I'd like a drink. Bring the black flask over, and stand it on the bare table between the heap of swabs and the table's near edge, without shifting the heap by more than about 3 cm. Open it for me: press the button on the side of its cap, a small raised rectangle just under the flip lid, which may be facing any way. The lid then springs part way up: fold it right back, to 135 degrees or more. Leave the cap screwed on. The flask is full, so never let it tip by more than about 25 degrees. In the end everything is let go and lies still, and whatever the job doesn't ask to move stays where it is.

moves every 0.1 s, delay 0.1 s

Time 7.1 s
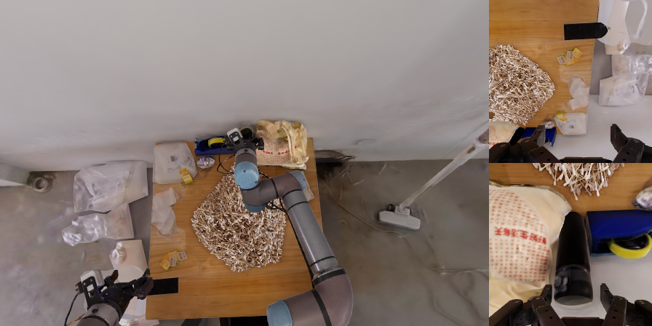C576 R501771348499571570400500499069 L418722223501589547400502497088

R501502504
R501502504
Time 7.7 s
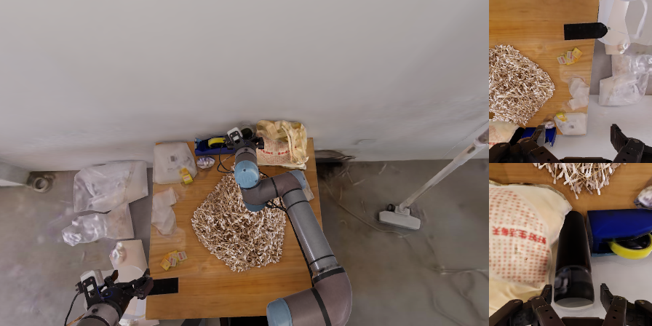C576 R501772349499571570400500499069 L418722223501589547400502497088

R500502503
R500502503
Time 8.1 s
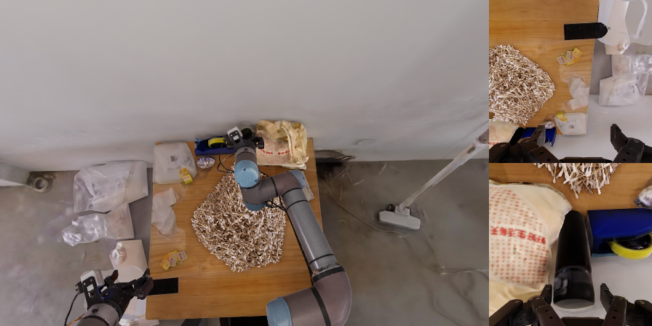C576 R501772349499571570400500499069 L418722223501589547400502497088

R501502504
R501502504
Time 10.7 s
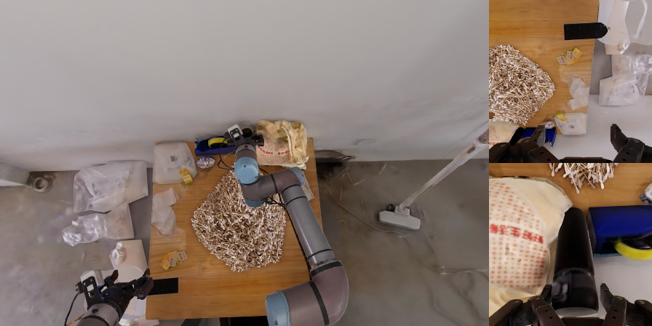C576 R502775353499571570400500499065 L418722223501589547400502497088

R502499500500500500460
R502499500500500500460
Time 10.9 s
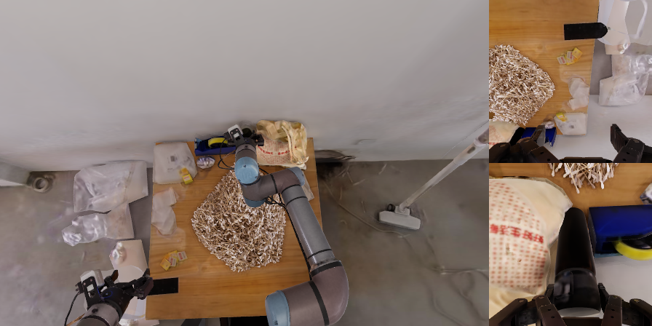C576 R502775353499571570400500499061 L418722223501589547400502497088

R502493500500500500460
R501487499
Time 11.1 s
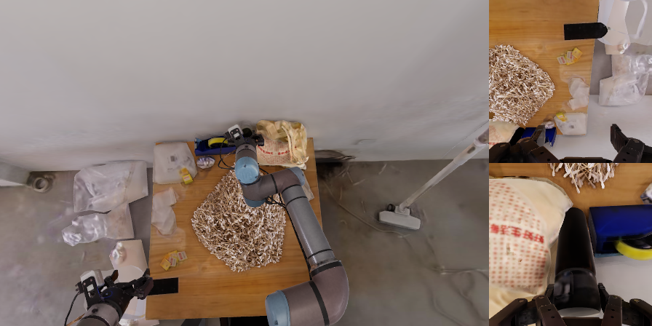C576 R502775353499571570400500499061 L418722223501589547400502497088

R501469499
R500453499
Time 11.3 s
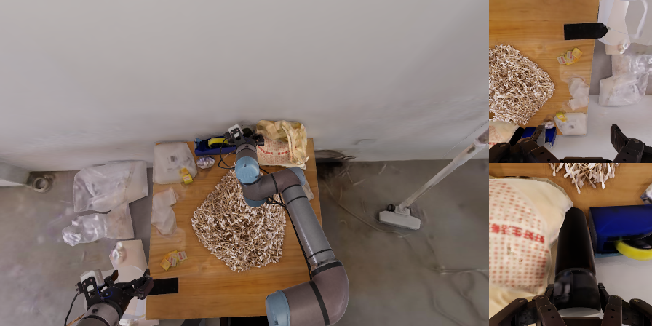C576 R502775353499571570400500499061 L418722223501589547400502497088

R500437499
R500428499
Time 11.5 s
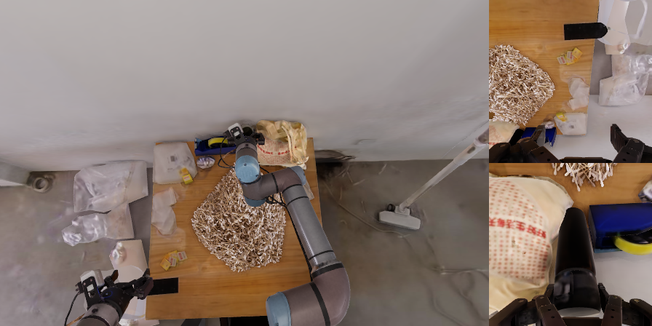C576 R502770353500571570400500499061 L418722223501589547400502497088

R498423494
R497420489
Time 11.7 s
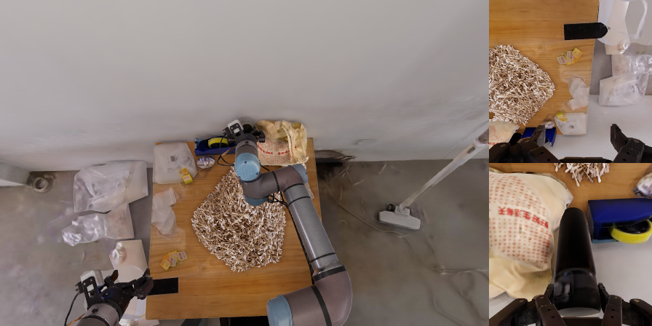C576 R502763353500571570400500499061 L418722223501589547400502497088

R494421476
R491423465
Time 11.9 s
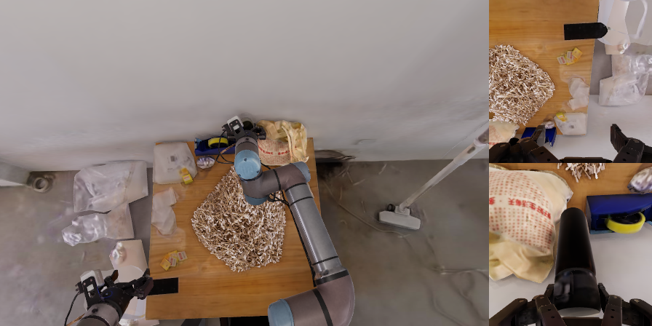C576 R502754352499571570400500499061 L418722223501589547400502497088

R489426455
R487429449
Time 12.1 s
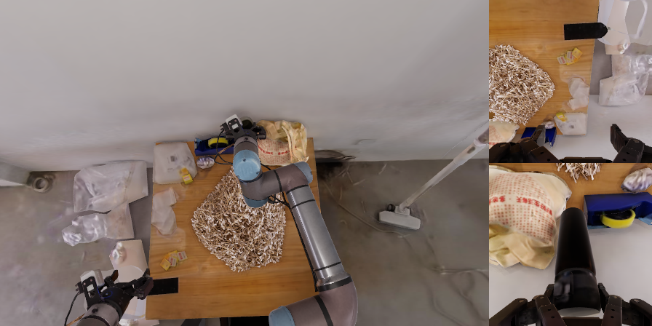C576 R501745348499571570400500499061 L418722223501589547400502497088

R490447458
R493464470
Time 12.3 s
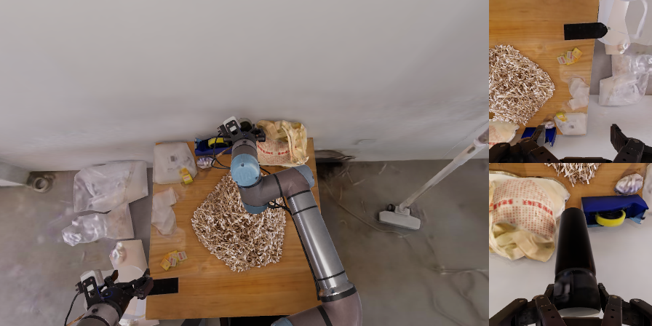C576 R500736343499571570400500499061 L418722223501589547400502497088

R496479482
R498489490
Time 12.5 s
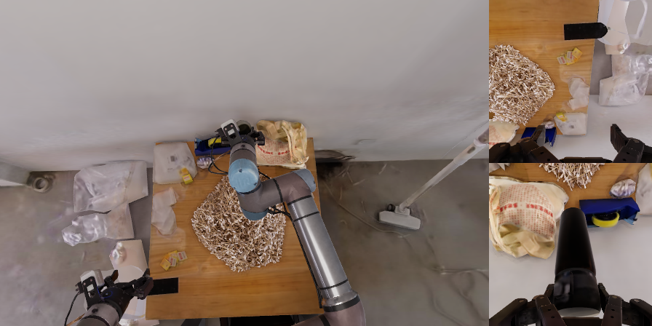C576 R499731338499571570400500499061 L418722223501589547400502497088

R499494494
R500496497
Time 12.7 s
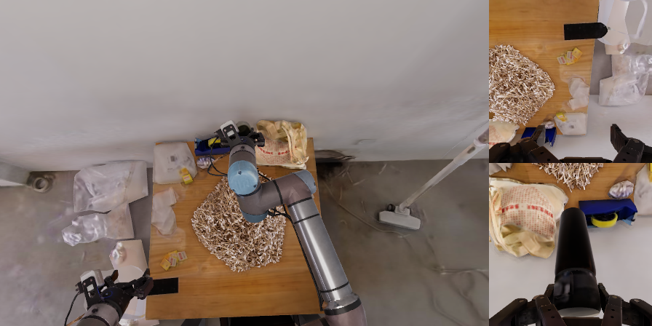C576 R499730337499571570400500499061 L418722223501589547400502497088

R500498499
hold
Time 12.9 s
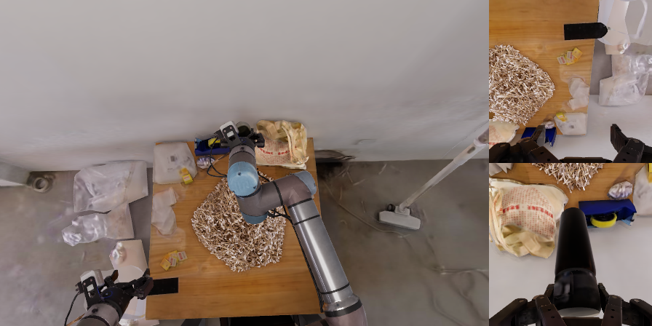C576 R499729336499571570400500499061 L418722223501589547400502497088

hold
hold
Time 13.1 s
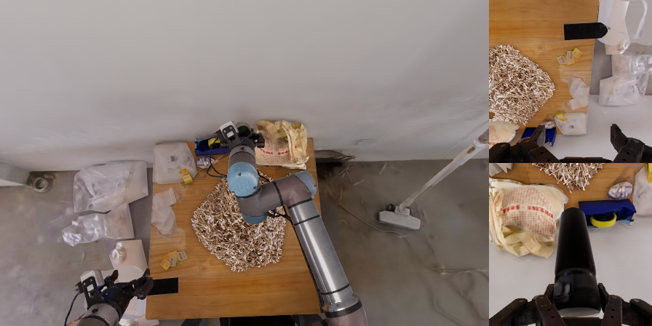C576 R499729336499571570400500499061 L418722223501589547400502497088

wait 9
R498500496
R491501486
R482502471499499500490
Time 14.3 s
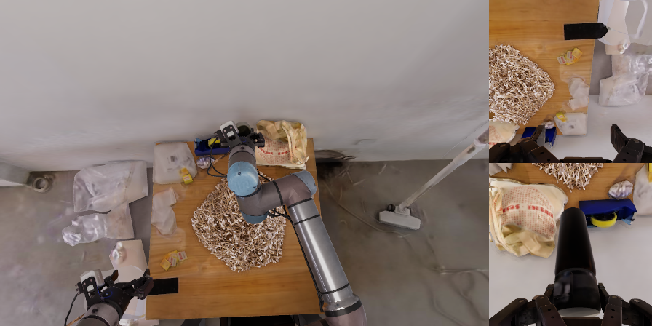C576 R499729337499571570400500499061 L418722223501589547400502497088

R470502450
R460503429499497500490
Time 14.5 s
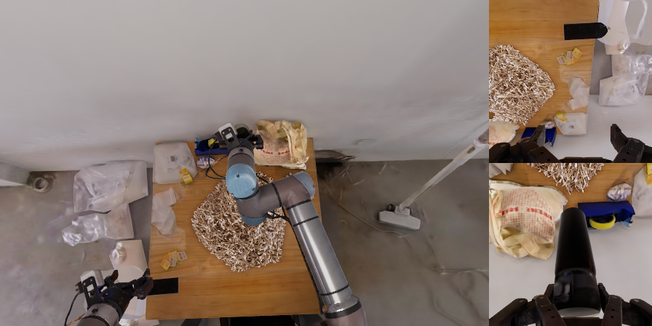C576 R497730334499571570400500499061 L418722223501589547400502497088

R453506407499496500490
R449510387499496500490
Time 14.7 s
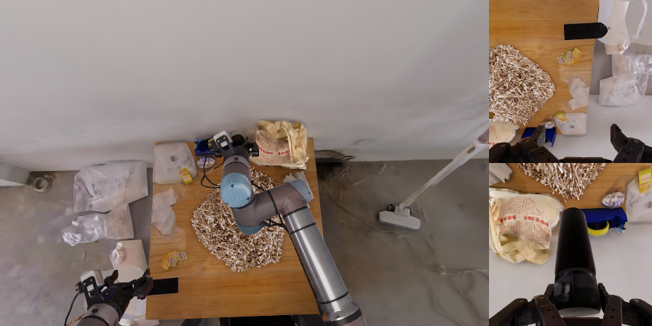C576 R493730326499572570400500498061 L418722223501589547400502497088

R461509407499497500490
R463513393499496500490
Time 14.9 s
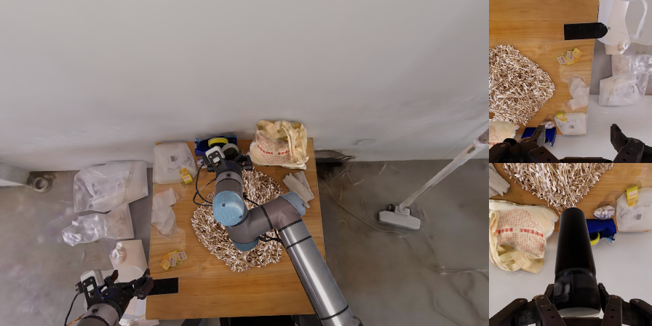C576 R487731314497572570400500496061 L418722223501589547400502497088

R467518379500496500490
R475515401500496500490
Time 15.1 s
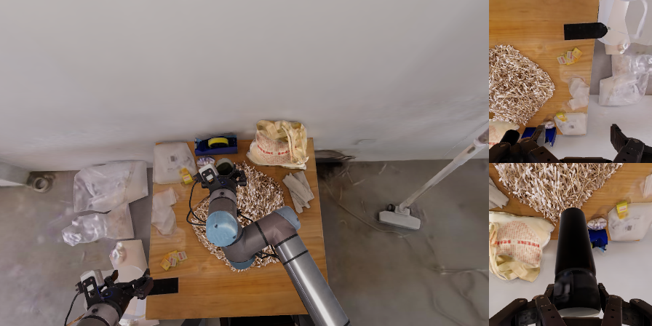C576 R483733302496572569400500495061 L418722223501589547400502497088

R479521383500496500490
R485527369500495500490
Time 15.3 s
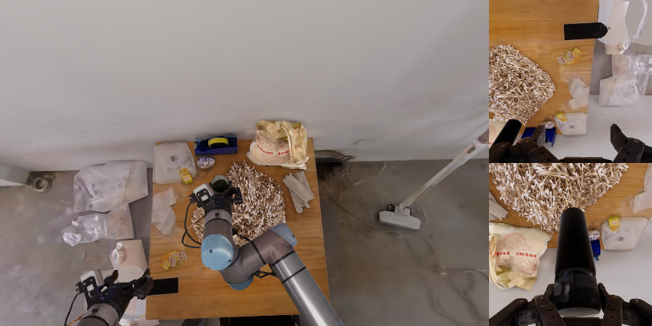C576 R479735288495572569400500493061 L418722223501589547400502497088

R490523393500496500490
R497529377500496500490
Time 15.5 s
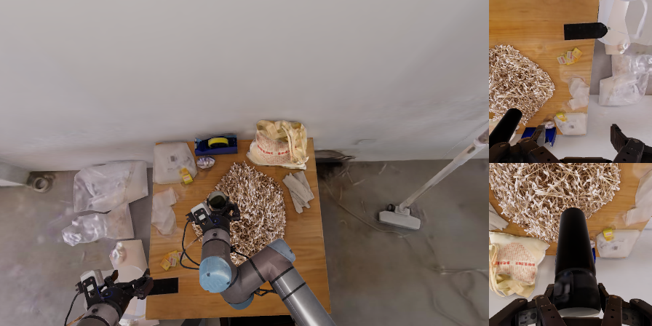C576 R478737274494572569400500491061 L418722223501589547400502497088

R506535368500495500490
R508529393500496500490
